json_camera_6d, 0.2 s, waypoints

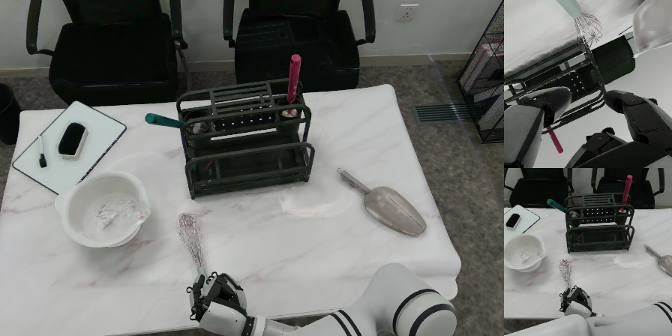R -91 254 949, -25 -65 71, -90 -12 -42, 35, tips 34 62 159, 31 122 168, 8 89 98, -11 88 90, -30 88 85. Camera 1081, 0 -51 -86
{"arm": {"position": [-0.091, 0.254, 0.949], "rotation": [-0.358, 0.749, 0.557, -0.899, -0.115, -0.423], "gripper": 0.035, "thumb": [0.034, 0.062, 0.159], "index": [0.031, 0.122, 0.168], "middle": [0.008, 0.089, 0.098], "ring": [-0.011, 0.088, 0.090], "little": [-0.030, 0.088, 0.085]}}

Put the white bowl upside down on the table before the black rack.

{"arm": {"position": [-0.091, 0.227, 0.934], "rotation": [-0.591, 0.714, 0.376, -0.764, -0.345, -0.545], "gripper": 0.042, "thumb": [0.033, 0.063, 0.159], "index": [0.031, 0.122, 0.168], "middle": [0.008, 0.089, 0.098], "ring": [-0.011, 0.088, 0.090], "little": [-0.030, 0.088, 0.085]}}
